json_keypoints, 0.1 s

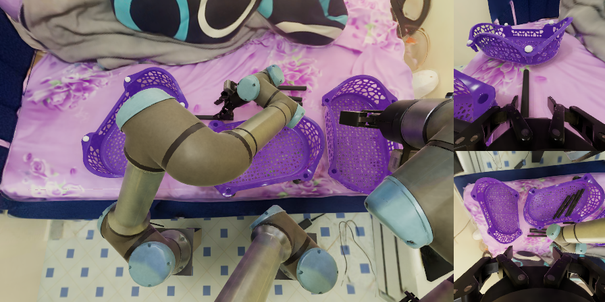R 368 -283 460, 47 -1 -88, 0 100 -1, 88. L 576 87 41, -10 71 -70, 99 0 -14, 67. Camera 149 14 933, 26 2 -96, 3 -100 -1
{"right": {"points": [311.7, -282.2, 565.8, 368.3, -336.7, 460.3, 368.1, -229.1, 459.5]}, "left": {"points": [588.3, 2.3, 124.4, 618.6, 87.5, 34.4, 532.9, 87.2, 46.9]}}

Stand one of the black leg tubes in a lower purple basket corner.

{"left": {"points": [587.2, 8.3, 111.1, 617.3, 93.6, 21.2, 532.0, 93.3, 33.7]}}
